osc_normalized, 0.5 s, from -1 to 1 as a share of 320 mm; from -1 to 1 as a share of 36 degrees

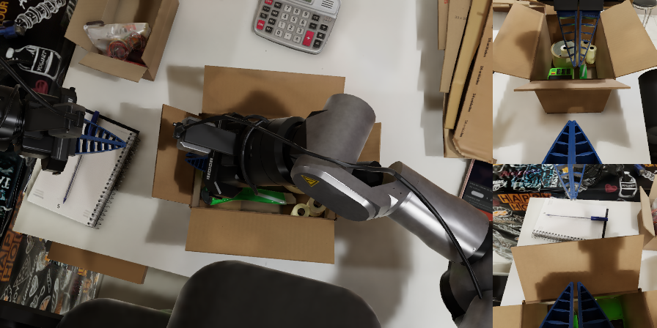R 301 124 200, -6 69 -72, 100 8 -1, 4. L 291 240 219, 14 -84 -53, -99 -16 0, 0. Camera 135 -1 1122, 19 5 -98, 24 -97 0

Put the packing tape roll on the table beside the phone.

[0.065, -0.350, -0.029, -0.659, -0.082, 0.112, 0.22, 0.000, 0.000, 0.000, 0.000, 0.000, 0.000, 1.00]
